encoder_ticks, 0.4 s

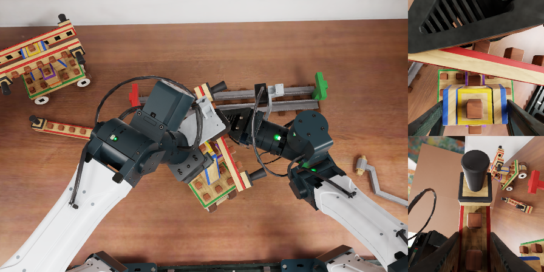R joints 23 76 34 39 -43 73, 305 1 275, 42 91 -4, 20 -14 -97, 31. L joints -35 78 79 -65 13 19, 240 38 262, 23 -44 -87, -84 -54 6, 63. Camera 31 29 898, 35 0 -94, -3 -100 -1
2304,2918,2436,2489,1563,2878,31,1654,2939,2952,1313,2200,2266,63

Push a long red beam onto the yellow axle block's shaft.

2295,2916,2433,2487,1538,2862,0,1654,2939,2948,1313,2198,2266,22
